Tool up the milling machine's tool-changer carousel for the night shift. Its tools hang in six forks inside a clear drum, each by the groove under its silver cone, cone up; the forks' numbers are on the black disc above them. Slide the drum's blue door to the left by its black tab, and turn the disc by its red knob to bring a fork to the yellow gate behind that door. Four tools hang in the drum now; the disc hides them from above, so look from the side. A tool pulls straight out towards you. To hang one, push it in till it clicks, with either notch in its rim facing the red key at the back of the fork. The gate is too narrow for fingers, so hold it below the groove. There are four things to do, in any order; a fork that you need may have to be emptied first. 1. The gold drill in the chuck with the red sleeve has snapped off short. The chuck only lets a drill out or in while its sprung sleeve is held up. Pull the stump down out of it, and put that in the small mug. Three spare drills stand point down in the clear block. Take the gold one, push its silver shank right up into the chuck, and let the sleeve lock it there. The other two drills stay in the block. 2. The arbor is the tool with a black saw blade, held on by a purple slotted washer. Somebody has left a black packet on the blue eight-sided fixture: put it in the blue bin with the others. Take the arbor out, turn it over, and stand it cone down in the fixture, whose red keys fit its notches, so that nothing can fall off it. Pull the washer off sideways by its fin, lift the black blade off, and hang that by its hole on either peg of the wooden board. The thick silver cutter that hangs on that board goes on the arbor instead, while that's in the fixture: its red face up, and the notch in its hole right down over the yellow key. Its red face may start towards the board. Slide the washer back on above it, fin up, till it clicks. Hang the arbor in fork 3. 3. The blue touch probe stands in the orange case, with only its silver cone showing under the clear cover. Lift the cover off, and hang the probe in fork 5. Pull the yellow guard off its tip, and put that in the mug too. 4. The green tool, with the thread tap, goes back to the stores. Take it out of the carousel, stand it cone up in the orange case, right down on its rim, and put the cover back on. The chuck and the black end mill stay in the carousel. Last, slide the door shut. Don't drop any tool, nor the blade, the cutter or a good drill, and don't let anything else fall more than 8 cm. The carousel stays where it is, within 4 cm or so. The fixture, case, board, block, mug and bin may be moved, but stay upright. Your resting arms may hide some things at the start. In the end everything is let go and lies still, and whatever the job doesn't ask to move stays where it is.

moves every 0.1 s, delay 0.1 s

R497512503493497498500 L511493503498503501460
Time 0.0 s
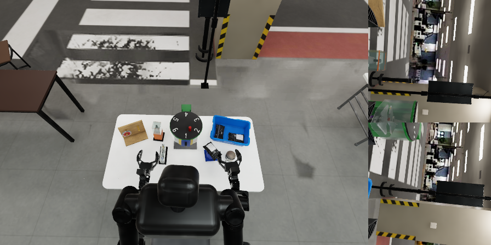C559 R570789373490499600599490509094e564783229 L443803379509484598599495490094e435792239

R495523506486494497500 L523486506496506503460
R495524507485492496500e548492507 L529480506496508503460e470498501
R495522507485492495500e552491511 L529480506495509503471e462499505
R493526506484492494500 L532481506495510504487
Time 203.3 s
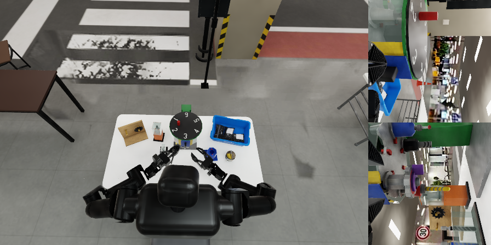C559 R517819380431499572428500431048e609773290 L492799378573499569569500427005e382779285

L490501493500500500539
L494500496500499500521
L495501496500499500509
L495500495
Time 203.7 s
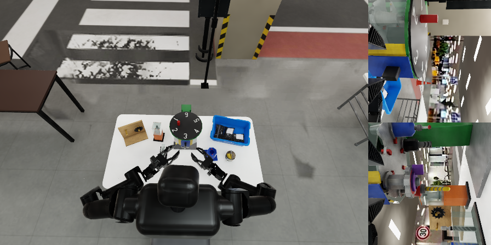C559 R517819380431499572428500431048e609773290 L489799376572499569569499428044e380777283

L493501495
L493500495
L493500495
L495500497
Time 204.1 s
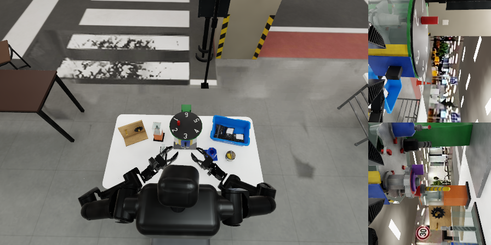C559 R517819380431499572428500431048e609773290 L487799373572499569569499428044e379775282

L498500499
hold
hold
hold
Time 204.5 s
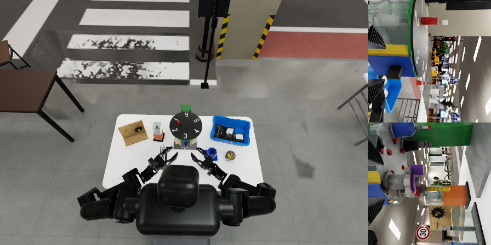C559 R517819380431499572428500431048e609773290 L487799373572499569569499428044e378775282

hold
hold
hold
hold
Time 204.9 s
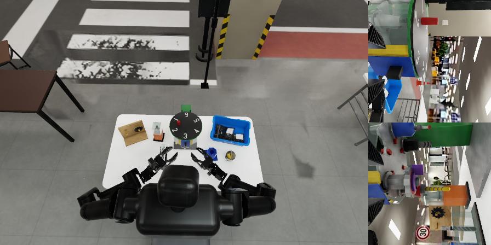C559 R517819380431499572428500431048e609773290 L486799373572499569569499428044e378775282

hold
hold
hold
hold
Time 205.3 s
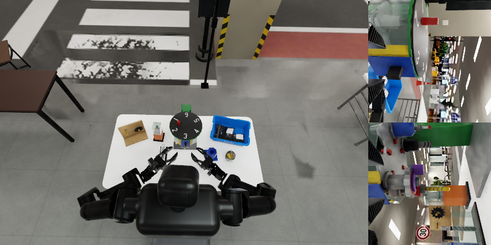C559 R517819380431499572428500431048e609773290 L486799373572499569569500428044e378775282

hold
hold
hold
hold
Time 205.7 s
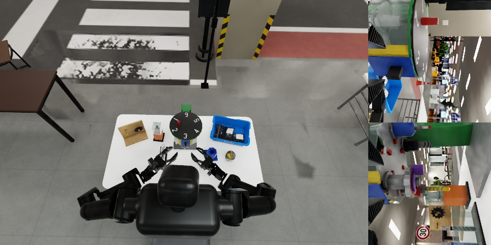C559 R517819380431499572428500431048e609773290 L486799373572499569569500428044e378775282

done
